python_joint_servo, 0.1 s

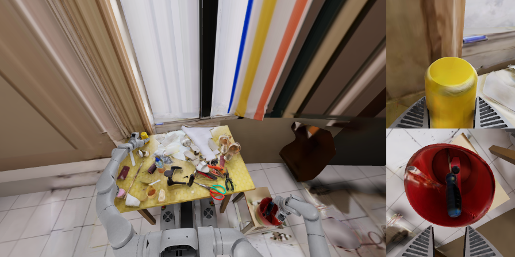R joints -157 -49 78 -113 -50 62 55, 220 -642 3, 29 -24 -93, 64 77 0, 45. L joints 7 46 88 -47 -80 23 -15, 854 360 66, 79 -21 -57, -25 -97 1, 65. Camera -77 -61 1121, 69 -3 -72, -6 -100 -3
right.servo_j([-2.747, -0.855, 1.359, -1.972, -0.873, 1.088, 0.965])
right.gripper.move(0.045)
left.servo_j([0.117, 0.810, 1.537, -0.824, -1.404, 0.398, -0.258])
left.gripper.move(0.065)

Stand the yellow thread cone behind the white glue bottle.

right.gripper.move(0.046)
left.servo_j([0.120, 0.801, 1.543, -0.811, -1.394, 0.389, -0.268])
left.gripper.move(0.081)
